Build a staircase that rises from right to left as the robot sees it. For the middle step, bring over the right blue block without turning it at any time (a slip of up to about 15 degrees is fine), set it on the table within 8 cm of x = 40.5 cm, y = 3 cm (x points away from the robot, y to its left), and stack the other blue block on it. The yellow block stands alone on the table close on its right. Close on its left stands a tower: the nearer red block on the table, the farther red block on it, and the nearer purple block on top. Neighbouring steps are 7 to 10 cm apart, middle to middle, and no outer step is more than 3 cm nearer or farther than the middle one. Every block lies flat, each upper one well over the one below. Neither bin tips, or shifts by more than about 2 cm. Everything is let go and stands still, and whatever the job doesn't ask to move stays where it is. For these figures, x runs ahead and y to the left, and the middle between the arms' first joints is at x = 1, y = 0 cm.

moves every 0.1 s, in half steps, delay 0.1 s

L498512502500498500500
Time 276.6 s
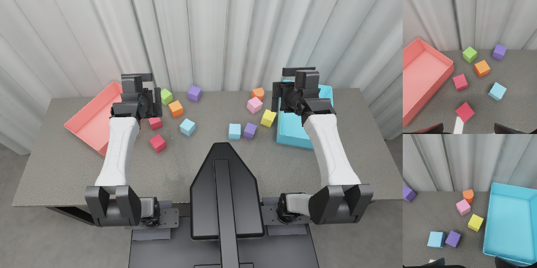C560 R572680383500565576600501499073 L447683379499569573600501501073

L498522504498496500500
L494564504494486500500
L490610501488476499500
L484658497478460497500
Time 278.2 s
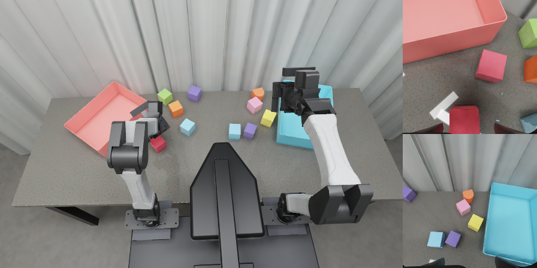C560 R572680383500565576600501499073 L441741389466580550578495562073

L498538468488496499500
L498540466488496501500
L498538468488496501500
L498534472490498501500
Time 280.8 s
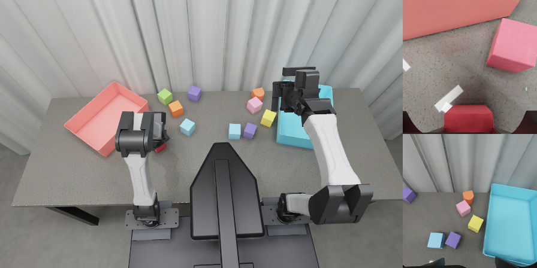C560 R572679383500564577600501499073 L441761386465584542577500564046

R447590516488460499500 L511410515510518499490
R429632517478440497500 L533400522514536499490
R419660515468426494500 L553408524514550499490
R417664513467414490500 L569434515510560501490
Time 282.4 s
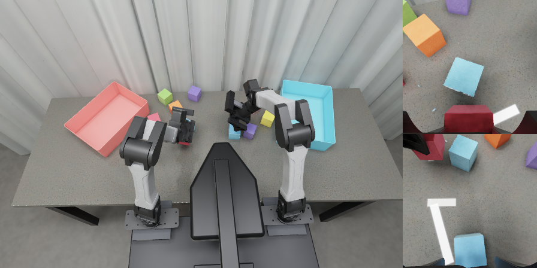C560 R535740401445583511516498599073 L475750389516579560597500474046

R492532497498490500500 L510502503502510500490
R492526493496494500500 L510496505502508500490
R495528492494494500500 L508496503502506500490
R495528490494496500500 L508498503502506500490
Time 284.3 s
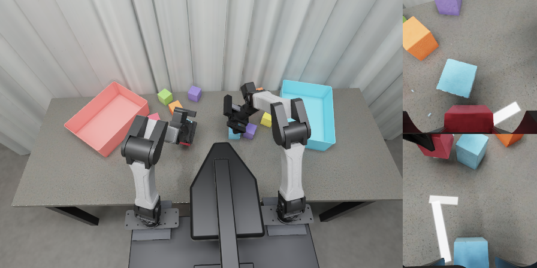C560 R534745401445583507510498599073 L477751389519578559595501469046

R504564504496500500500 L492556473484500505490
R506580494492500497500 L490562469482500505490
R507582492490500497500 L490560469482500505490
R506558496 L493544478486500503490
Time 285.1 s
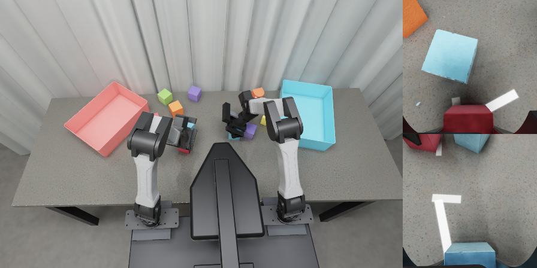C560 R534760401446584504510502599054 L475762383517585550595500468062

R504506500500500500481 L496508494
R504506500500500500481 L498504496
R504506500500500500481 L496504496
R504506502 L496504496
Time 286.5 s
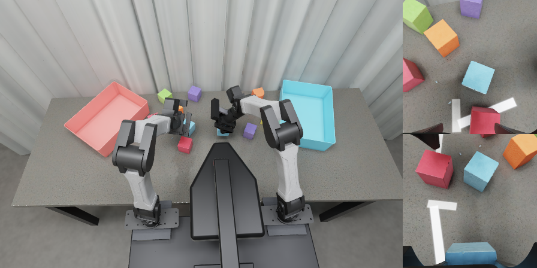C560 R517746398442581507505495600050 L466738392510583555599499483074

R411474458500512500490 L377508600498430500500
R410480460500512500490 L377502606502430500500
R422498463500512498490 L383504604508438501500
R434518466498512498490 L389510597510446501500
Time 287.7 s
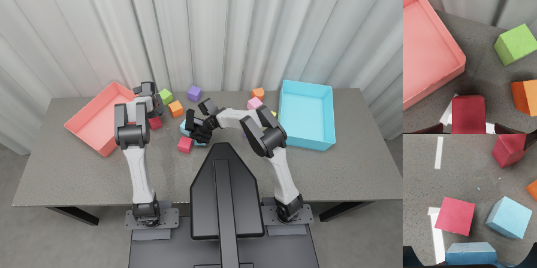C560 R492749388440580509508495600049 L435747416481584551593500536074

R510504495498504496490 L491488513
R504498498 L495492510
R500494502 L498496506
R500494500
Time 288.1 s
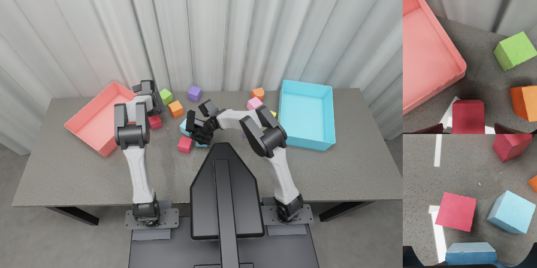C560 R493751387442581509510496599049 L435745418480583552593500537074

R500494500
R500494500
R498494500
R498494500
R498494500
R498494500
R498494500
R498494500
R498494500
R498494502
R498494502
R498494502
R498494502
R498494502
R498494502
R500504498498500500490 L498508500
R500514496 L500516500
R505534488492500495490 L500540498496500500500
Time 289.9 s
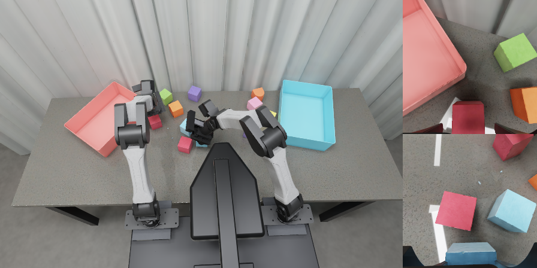C560 R494751387443581509510496599049 L435746419479582553593499537074

R507554480488500493490 L500560494492500499500
R512570475485500491490 L499574492490500499500
R516586469483500489490 L498574494492500499500
R516584469483500489490 L500550498
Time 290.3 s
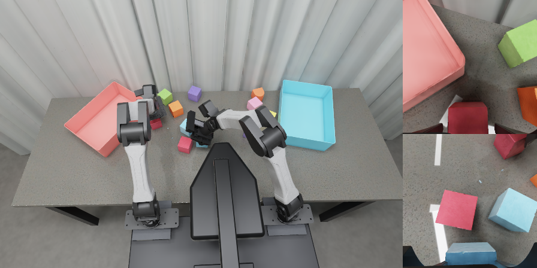C560 R494753387443582508510497599049 L435756418480584550593501537074

R514572473485500489490 L500528502
R511554479488500493525 L498506504502500500460
R509548481490500493525 L498500504502500500460
R509544483490500493521 L500498500500500500471
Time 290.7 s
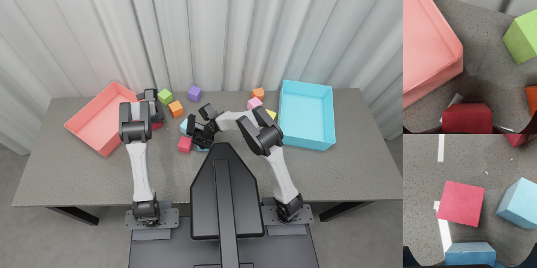C560 R495757385445584505510500600063 L435761418480585549593501537052

R509544483490500493500 L498500498500500500484
R507544482490500493500 L498500500500500500485
R507544482490500493500 L500500498500500500485
R507538486492500495500
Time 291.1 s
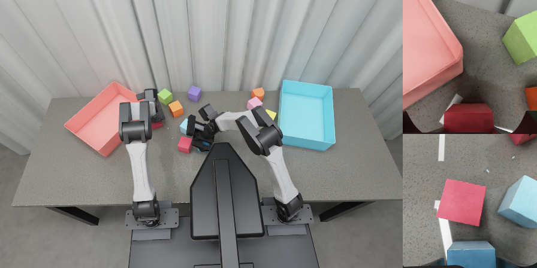C560 R495759384446584504510502600074 L435761418480584550593501537046

R496492504500502502500 L500474504504500500490
R485450519508502507500 L499448512508500501490
R485404519511502509500 L501416508508504501490
R485360521515500511500 L506386504510510499490
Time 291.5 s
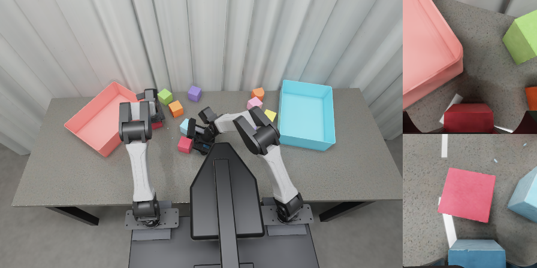C560 R497763382449586500510506599074 L435761418480585548593501537046

R513330545521504511500 L524358500516520499490
R544326563521508509500 L541346491520530499490
R589366584520514503500 L567370460516542499490
R623404604518518499500 L586404440510548501490
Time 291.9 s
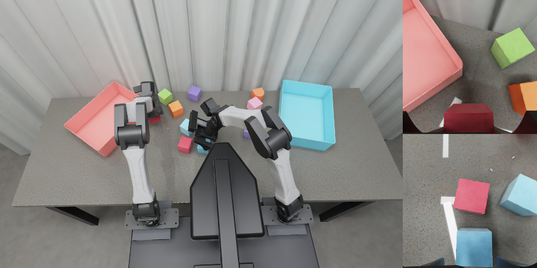C560 R502745382449586501512506599074 L436744417483582555595499531046

R643440606515520493500 L605438425506554500490
R648460600513520489500 L611452423506556500490
R644470600513518485500 L609458423508556501490
R646484598511518483500 L607458425512554501490
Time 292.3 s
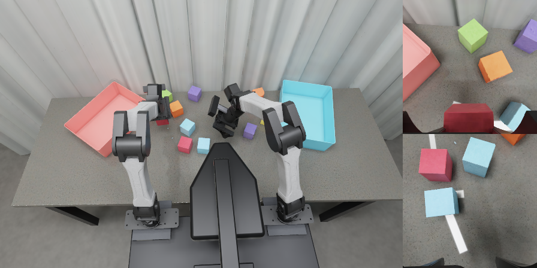C560 R526739394455589507527506596074 L451736406497581559600498507046

R650496596507520480500 L607462423512552501490
R656502589505520480500 L608468419510550503490
R658498591505518482500 L597486422508542503490
R660492593507516482500 L589502428506536502490
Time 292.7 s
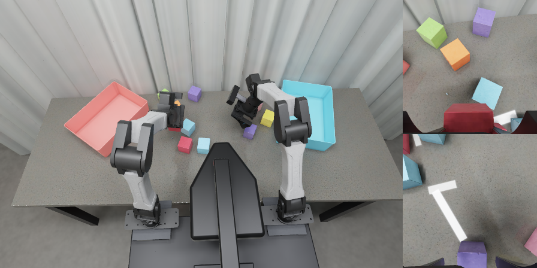C560 R550740406464593510540505592074 L467732395512578562598499482046

R648496590511512485500 L556520444500524502490
R637502581511510487500 L527530460496514502490
R592508556509504491500 L510518477498508502490
R555512540509500493500 L503512480498506502490
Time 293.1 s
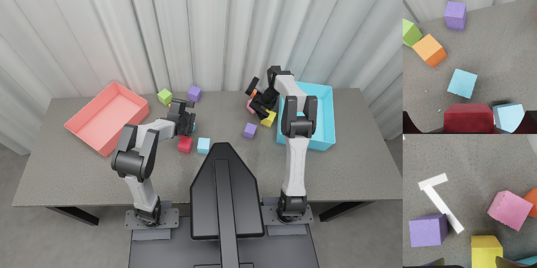C560 R572742417472595514549502587074 L476735389518577561596500472046

R528504524508498495500 L501514478496506502490
R513494523508496497500 L501514478496504502490
R511488523508496497500 L501512478496504502490
R511488521508498499500 L501512480496504502490
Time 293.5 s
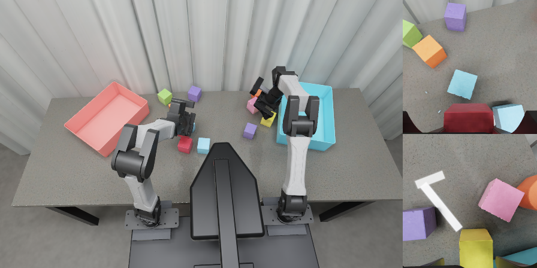C560 R577744419473595514550501587074 L476735389518577561596500472046

R511490519508498499500 L503508482
R509490517506498498500 L505502490
R509490517506498498500 L504498494
R507492513 L504494498
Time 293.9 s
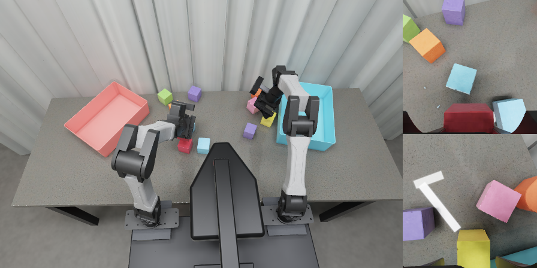C560 R577743420473595515549500587074 L476737387518579559596500471046

R504498504 L504494500
L502494502
L502494502
L500494502
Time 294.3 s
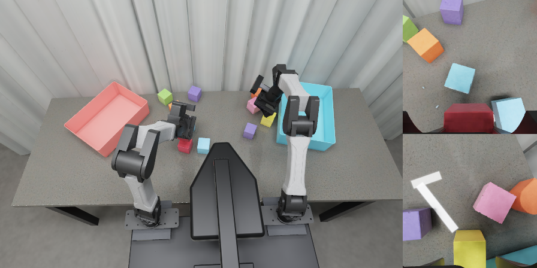C560 R577743421474595516548498588074 L476737387518579559595500470046

L500494502
L500494502
L500494502
L500494502
L500496502
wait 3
R502508500 L498508498498500502490
R502516500498500500500 L498518494496500502490
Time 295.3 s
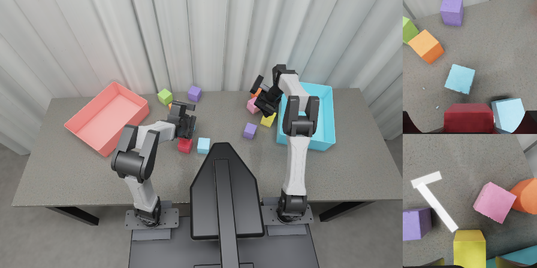C560 R577743421474595517548498588074 L477737387519578559595500470046

R502540496494502500500 L495540486488500503490
R502560494492502499500 L493562478482500507490
R502572494492500499500 L492578471478500507490
R503572492490500501500 L490588465473500508490
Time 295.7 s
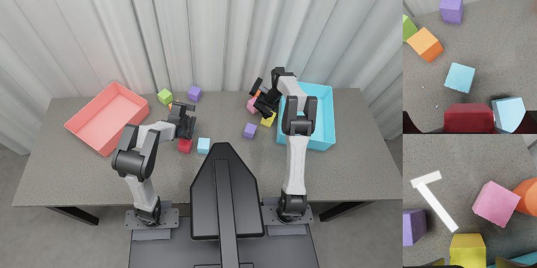C560 R577749422474595516548499588074 L476739386518580557595500470046

R501554490492500501500 L492570471478500507490
R502536494 L493556478484500505490
R502512500500502500460 L495540484488500503529
R502502498500502500460 L497532488490500503529
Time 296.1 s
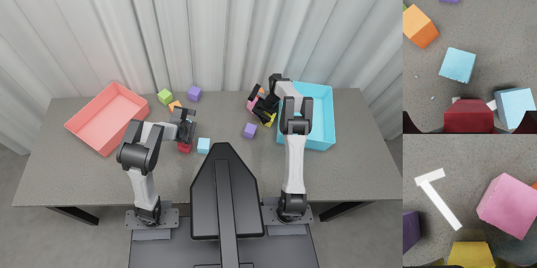C560 R577758421474596512548502588066 L475746383516584551595500470048

R502502494498502500471 L497530488492500503523
R502502494498500500483 L497530488492500503500
R500502494498500500483 L497530488492500503500
R500502494498500500483 L497530488492500503500
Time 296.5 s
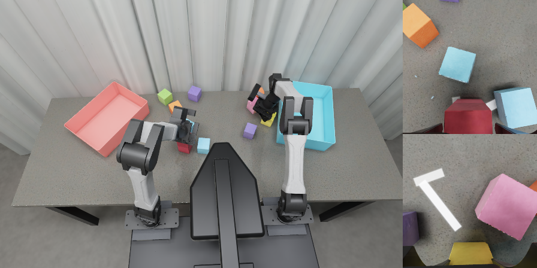C560 R577758422474596512548502588047 L475747383516585551595500470075

R500502494 L497524490494500502500
R502472502504500500490 L500494504502500500500
R501444508508500501490 L503466514508500497500
R502402506512500501490 L503432516514500497500
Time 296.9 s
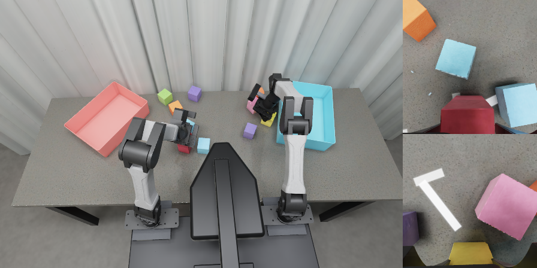C560 R577758422474596512548502588047 L475749381515586548595500470074

R502362506516500499490 L503400514518500495500
R480326501520518501490 L506374536522504493500
R458314491522534501490 L509368553522508493500
R426348463514556505490 L512418589508518499500
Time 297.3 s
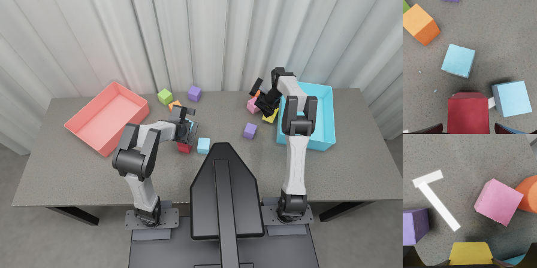C560 R577744421475595517551498586047 L475740381516586549595500469074

R392394443505570508490 L514460615498528502500
R373438427499580514490 L511504629494534504500
R375458420495590516490 L504536615487536507500
R389462420495598516490 L504552586490534505500
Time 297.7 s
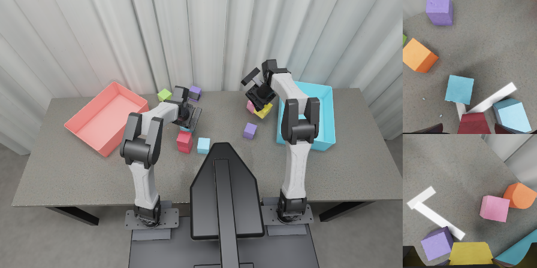C560 R561729415479593529574496567047 L478736396520588542590500457074

R396458429499602514490 L505556573498530504500
R396458433503604514490 L499540546502520502500
R394464435503604516490 L496526530502512500500
R394476433503602516490 L494502526506506498500
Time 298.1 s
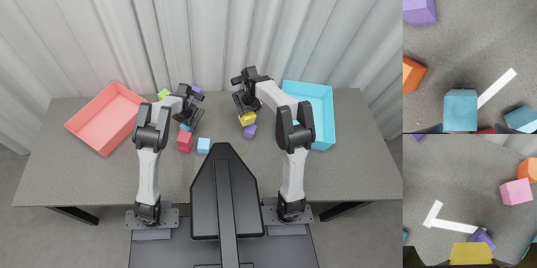C560 R544727404489594533596501528047 L479748403523592532583499444074

R392486435503602516490 L496488530508502497500
R398526435501600512490 L494480530508500497500
R400560433499596510490 L494476530508500497500
R433592449499580508490 L494472532510498497500
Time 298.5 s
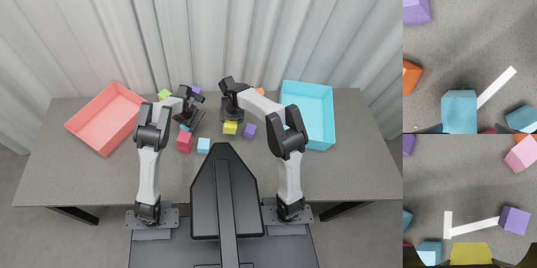C560 R526729393501594535598505484047 L479749403524592532582499442074

R462618467497566508490 L496468532510498497500
R494604476494544502490 L494468530510498497500
R509574479494528500490 L496464532512498497500
R507532488498516500490 L496466532512498497500
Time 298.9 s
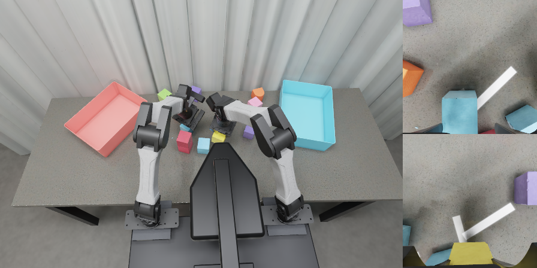C560 R518745389508594533590508457047 L479749403524592532582499442074

R503510492500508500490 L496466532510498497500
R503508488 L494466530510498497500
R503508488 L494466530510498497500
R503508488 L494466528510498497500
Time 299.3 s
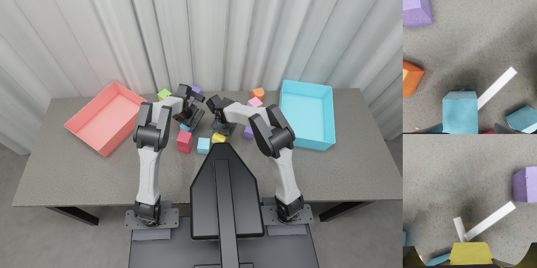C560 R518747389509594533588508453047 L479749403524591533582499442074

R503508488 L494466528510498497500
R505508488 L496470526510498497500
R505504490 L499474518508498499500
R500500496 L501480510
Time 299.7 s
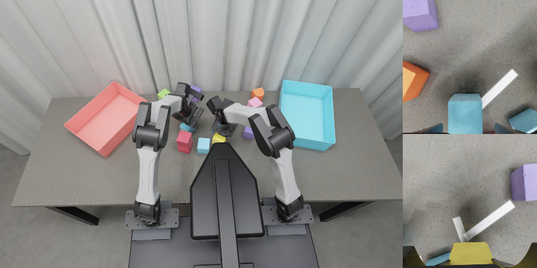C560 R519748388510594532587507452047 L478747406524591535582500443074

L501480508
L501482508
L502488506
L502494504
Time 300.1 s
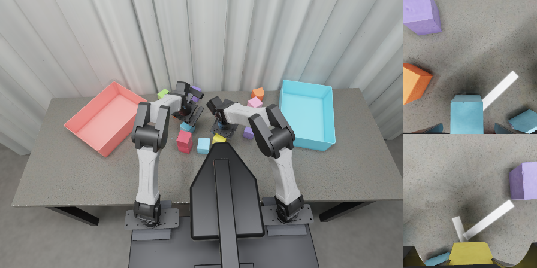C560 R519748387510594532587507452047 L478745407525590536582501443074

hold
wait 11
R500506498 L498510500
R502514496498500500490 L500518500
R509538491492500495490 L502542502496500500500
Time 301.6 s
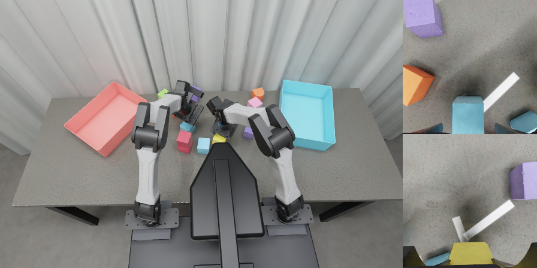C560 R519748388510594533587508452047 L478744408525589538582501443074

R515560483486500493490 L502568500494500500500
R520580475483500489490 L500592494490500501500
R524586470481500489490 L499614482484500503500
R520568475485500491490 L496604476482500503500
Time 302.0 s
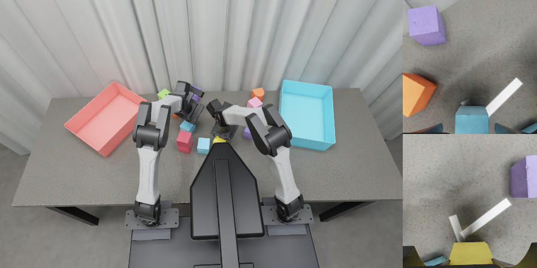C560 R520754386513595528587503451047 L479748411525587541582503443074

R517550481488500493490 L496582476484500503500
R513534485490500495528 L497556480488500501460
R511528489492500495528 L499544486492500501460
R511528489492500495522 L499542484492500501471
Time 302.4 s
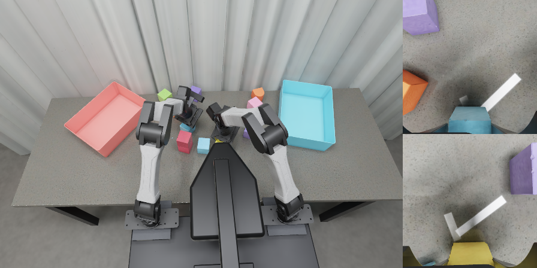C560 R521759384515596525587500451062 L479755410525589538582502443052

R511526489494500496500 L497542482490500501485
R511524491494500498500 L495544480490500501485
R511522491494500498500 L497542480490500501485
R509520493494500498500 L497538480490500501490
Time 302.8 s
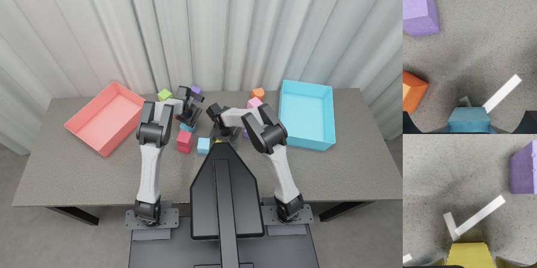C560 R521760384515596524587498451074 L479756411525589539582502443045

R500492504502500502500 L499506486494500500490
R491464519508500507500 L498476494500500500490
R489430519511500509500 L499434492502500498490
R489400521513500509500 L499394490506500498490
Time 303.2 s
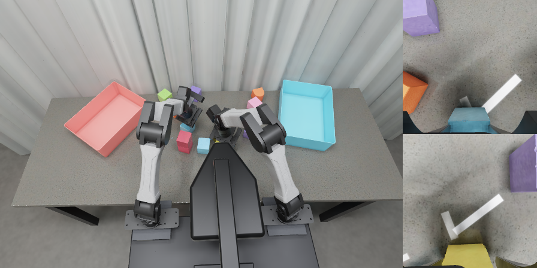C560 R522761383516596523587497451074 L479756410525589538582501443045

R492364526519500511500 L500342494514506497490
R496346532525500514500 L505302508524512494490
R531366546528498508500 L514292505524536496490
R571400555528498500500 L526298500524558496490
